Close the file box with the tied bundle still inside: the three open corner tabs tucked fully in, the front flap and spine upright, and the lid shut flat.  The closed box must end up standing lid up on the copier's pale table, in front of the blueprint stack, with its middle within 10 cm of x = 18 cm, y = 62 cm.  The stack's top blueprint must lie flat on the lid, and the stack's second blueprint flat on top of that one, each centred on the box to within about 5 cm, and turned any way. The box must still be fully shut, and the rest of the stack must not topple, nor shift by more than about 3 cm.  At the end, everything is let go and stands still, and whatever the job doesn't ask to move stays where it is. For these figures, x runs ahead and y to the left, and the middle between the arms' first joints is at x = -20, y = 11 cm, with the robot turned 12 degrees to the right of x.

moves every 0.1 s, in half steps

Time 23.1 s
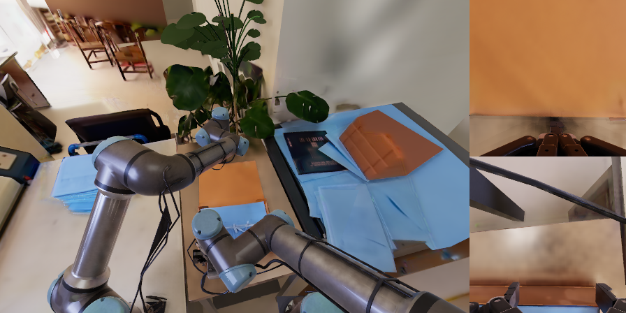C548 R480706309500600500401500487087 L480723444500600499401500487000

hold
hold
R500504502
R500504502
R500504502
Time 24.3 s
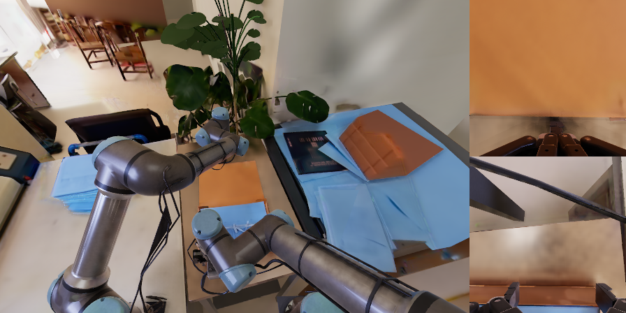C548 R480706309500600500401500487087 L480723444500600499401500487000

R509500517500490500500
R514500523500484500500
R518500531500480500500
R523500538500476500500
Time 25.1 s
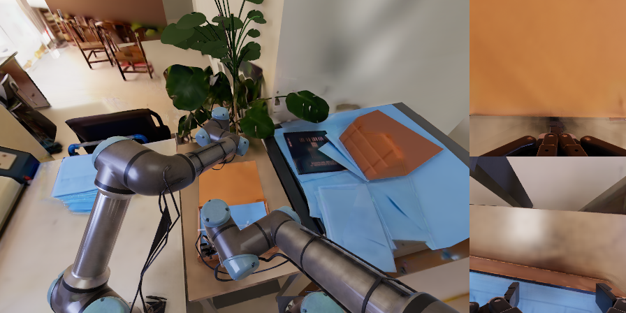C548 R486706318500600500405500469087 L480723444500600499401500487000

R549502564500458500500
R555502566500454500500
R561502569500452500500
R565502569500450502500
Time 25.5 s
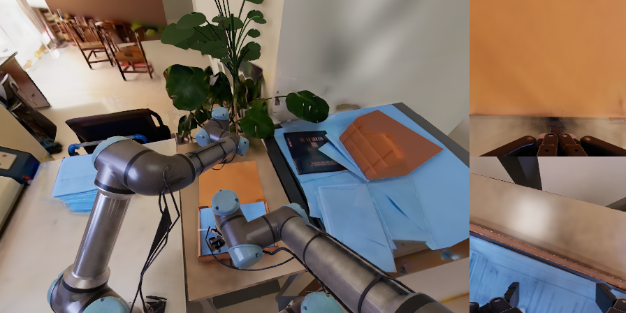C548 R491706325500600500411500454087 L480723444500600499401500487000

R571502567500448502500
R575502568500446500500
R577502566500446500500
R581502564500444500500
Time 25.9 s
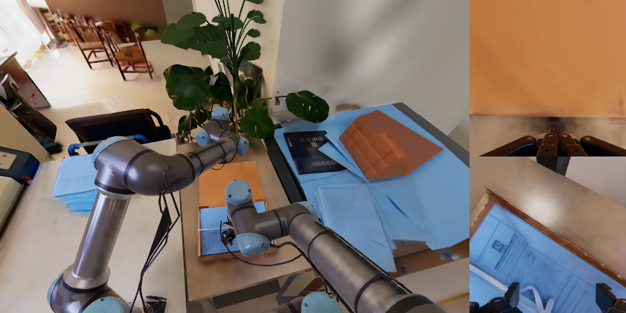C548 R500707333500600500424500436087 L480723444500600499401500487000

R586504563500444500500
R590504561500444500500
R592504557500444500500
R594504553500444500500
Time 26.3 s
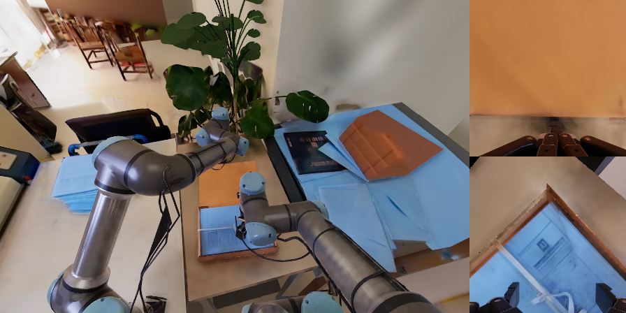C548 R512707341500600500443500418087 L480723444500600499401500487000

R595502549500444500500
R595502545500444500500
R595502541500446500500
R594502537500446500500
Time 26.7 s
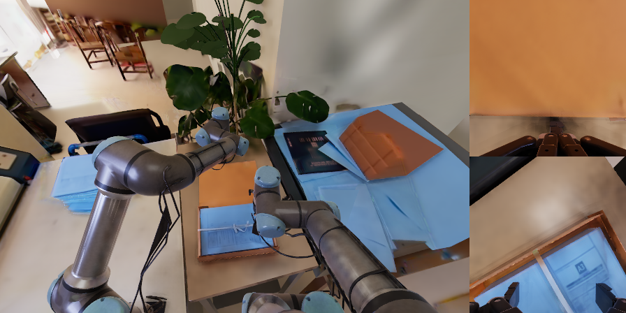C548 R523708347500600500464500407087 L480723444500600499401500487000

R592502533500448500500
R590502529500450500500
R586502524500454500500
R583502520500456500500
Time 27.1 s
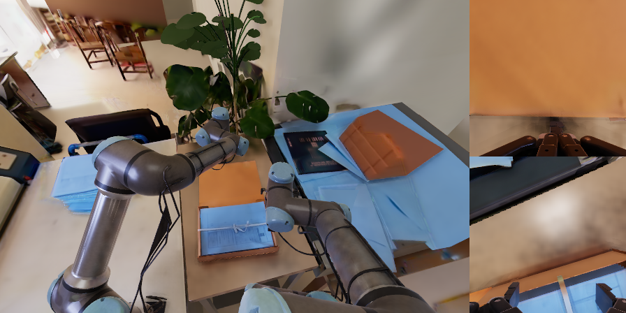C548 R534708351500600500484500401087 L480723444500600499401500487000

R577502518500458500500
R571502513500462500500
R565502511500466500500
R558502508500470500500
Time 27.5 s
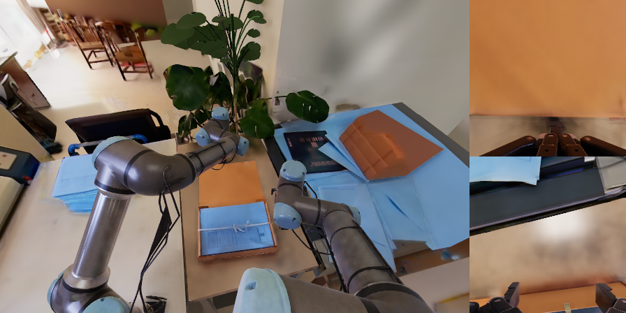C548 R543708353500600499500499400087 L480723444500600499401500487000

R550502508500474500500
R542502505500478500500
R534500505500482500500
R524500504502488500500
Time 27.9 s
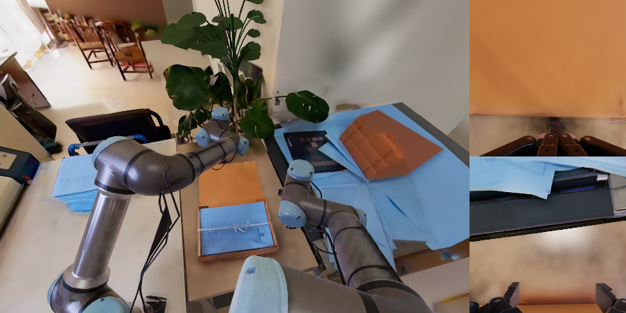C548 R548709353500600499510499401087 L480723444500600499401500487000

R516500501500492500500
R508500501
hold
hold
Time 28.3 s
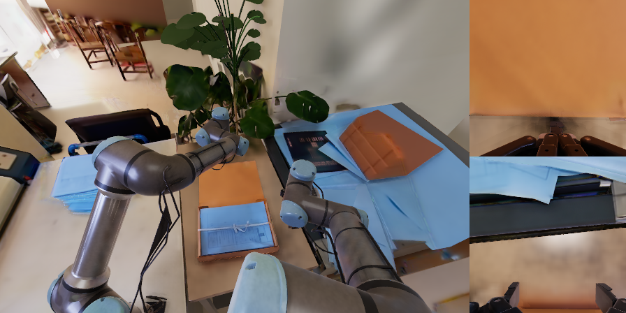C548 R550709353500600500512500401087 L480723444500600499401500487000

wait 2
L506504500502502500500
L510508501
L510508501
L508510497
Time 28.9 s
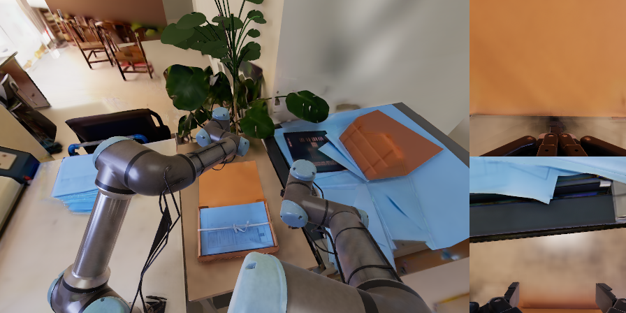C548 R550709353500600499513499401087 L481724444500600500401500487000

L504510496
L502510494
L501508492
L501508490
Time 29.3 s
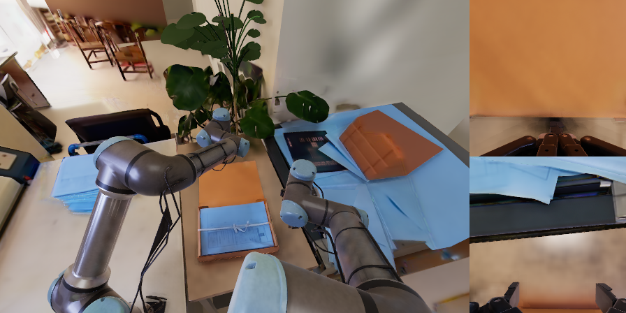C548 R550709354500600499513499401087 L481724444501600501401501488000

L501506486
L501506486
L501504484
L501502486
